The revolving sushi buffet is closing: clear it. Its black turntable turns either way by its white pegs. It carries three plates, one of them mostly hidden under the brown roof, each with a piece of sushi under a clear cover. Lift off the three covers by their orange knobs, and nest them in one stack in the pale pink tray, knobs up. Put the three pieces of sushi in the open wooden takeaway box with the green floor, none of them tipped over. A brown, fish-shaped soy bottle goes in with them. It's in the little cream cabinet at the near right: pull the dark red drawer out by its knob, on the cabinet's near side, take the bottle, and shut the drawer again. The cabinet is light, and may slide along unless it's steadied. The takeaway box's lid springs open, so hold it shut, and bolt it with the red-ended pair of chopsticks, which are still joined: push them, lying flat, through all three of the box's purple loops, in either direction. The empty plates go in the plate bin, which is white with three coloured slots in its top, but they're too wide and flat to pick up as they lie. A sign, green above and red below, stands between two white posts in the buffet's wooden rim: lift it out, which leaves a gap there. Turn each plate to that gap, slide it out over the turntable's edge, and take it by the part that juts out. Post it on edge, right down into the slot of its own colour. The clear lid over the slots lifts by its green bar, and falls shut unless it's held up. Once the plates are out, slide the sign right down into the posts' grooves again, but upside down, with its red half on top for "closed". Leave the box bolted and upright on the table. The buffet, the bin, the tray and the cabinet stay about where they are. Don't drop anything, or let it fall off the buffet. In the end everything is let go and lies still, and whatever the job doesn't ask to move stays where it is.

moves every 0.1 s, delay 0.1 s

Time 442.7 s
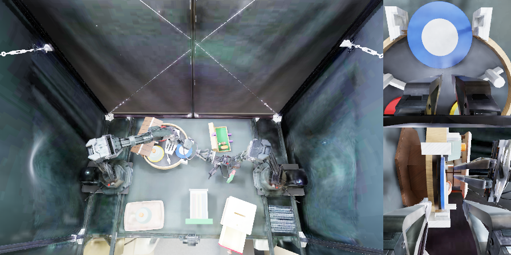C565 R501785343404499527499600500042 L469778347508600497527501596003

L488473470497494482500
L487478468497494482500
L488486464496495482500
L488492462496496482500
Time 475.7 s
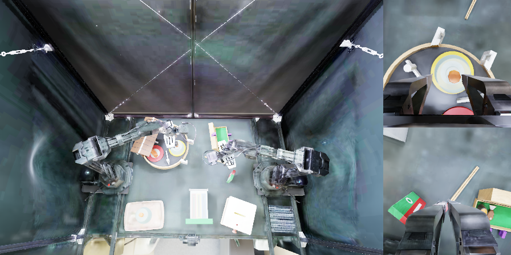C565 R537768326481598496531502405000 L476766353533594503490500599043

R497500509499500501500 L499502490500504498500
R497500507 L499503491500503498500
R497501505 L499504492
R497501503 L499502493
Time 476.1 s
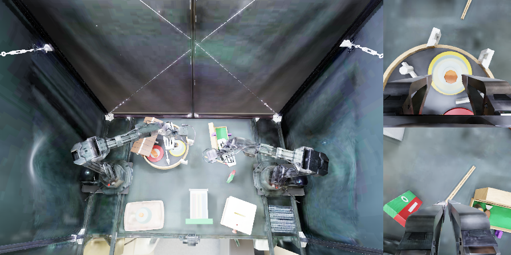C565 R537767328480598496532502405000 L476767352534594503492500600043

R497501502 L499501494
R497501502 L499500494
R498501502 L499500495
R498500502 L499500495
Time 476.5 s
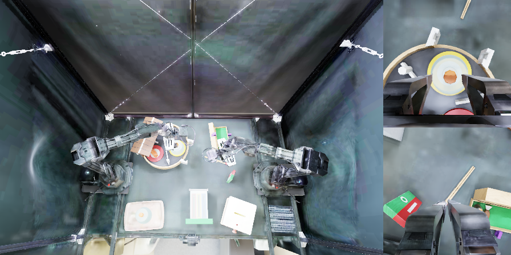C565 R536768328480598495531502405000 L476767352534594503492499600043

L499500495
L499499496
L499500497
hold
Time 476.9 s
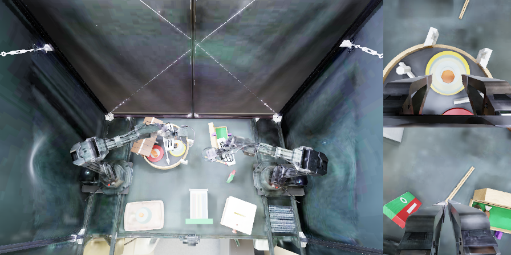C565 R536768328480598495531501405000 L475767351535594502493500600043

hold
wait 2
L500502500
L500505500
L499512500
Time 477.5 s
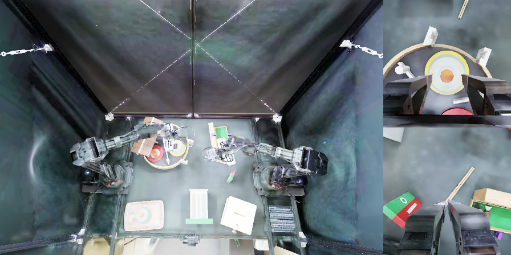C565 R536768328480598495531501405000 L475768351535594502493500600043

L499517500
L499518499
L499517500
L499513501
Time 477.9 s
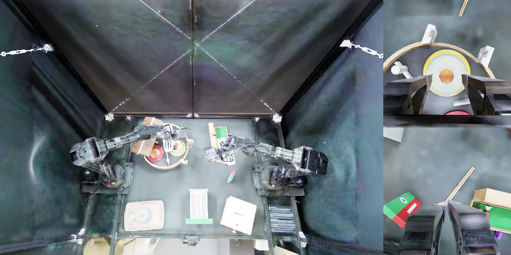C565 R536768328480598495531501405000 L475772350536593503493500600043

L499510501
L500507500499500501466
L499506501499500501466
L499505501500500501478
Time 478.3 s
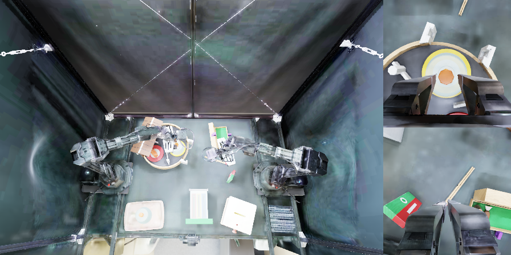C565 R536768328480598495531501405000 L475773350536593503494500600022

L499505501500500502488
L499504501500500501488
L499505501499500501488
L499505500
L499504501
L499504500
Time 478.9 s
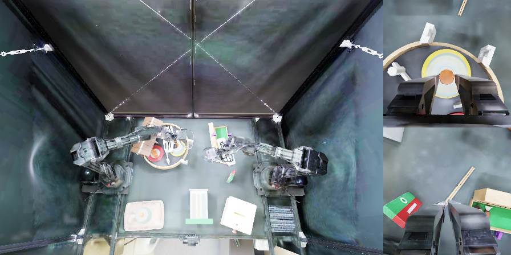C565 R536768328480598495531501405000 L475773350536593502494500600022

L499503500
L499494500
L499484500
R496501502500496500540 L498470498
R492501504501493500540 L498458496
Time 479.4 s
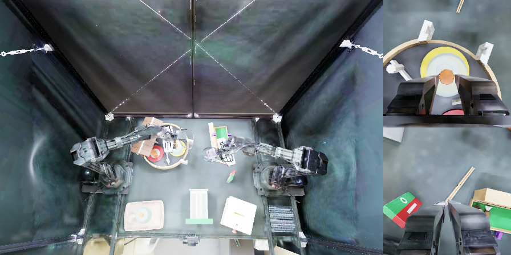C565 R536768328480598494533501406010 L473771349533594501495501600022

R484501509503488500540 L492462488502500498490
R478501512504484500525 L488471480502502498490
R473502515505480500512 L483484472501503499490
R471502516505479500500 L479494467500503500490
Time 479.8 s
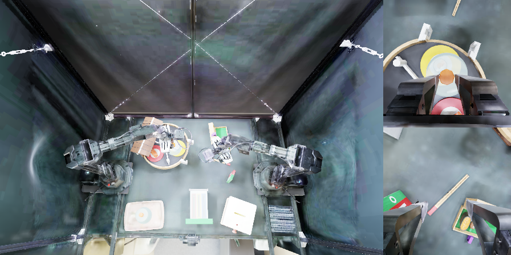C565 R529769332481598495550505414055 L470761344534594502496500600022

R470501517506479500500 L477499466500503500490
R470501517506479500500 L476500465
R470500517506478500500 L477500466500503499490
R470500517505478500500 L477501465500503499490
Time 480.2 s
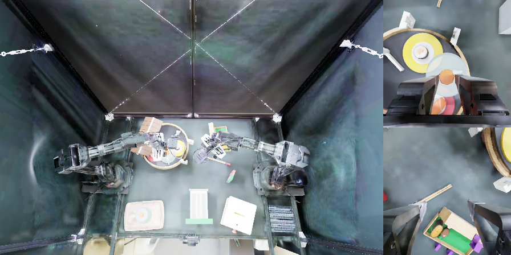C565 R517770339482598496575511435055 L460761330535594500500500600022

R470500517505478501500 L477502466500503500490
R470499517505478501500 L477503466
R470499517506479501500 L477503466500503501490
R470499517506479501500 L476503467500504501490
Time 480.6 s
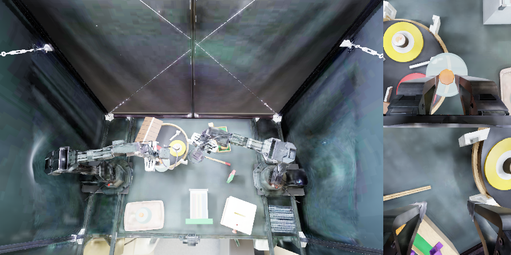C565 R506771345483598497590515459055 L452761318535594498503501600022

R471498516506478501500 L476503467500503500490
R471498516506478501500 L476504467500503501490
R471497516506478501500 L479504466501504501490
R471497517506478501500 L481504465501504501490
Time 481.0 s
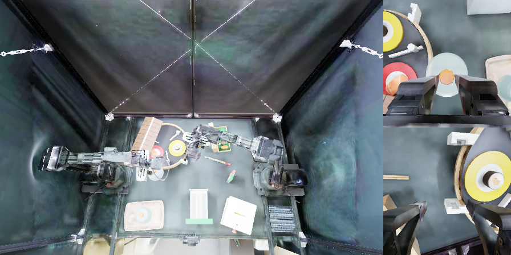C565 R497772350483598499597517484055 L445762308535593497506501600022

R470498517505481501500 L485505463501504501490
R470500516505483500500 L488505462501504501490
R474502514503489500500 L490506462501504501490
R477503510502493501500 L491506462501504501490
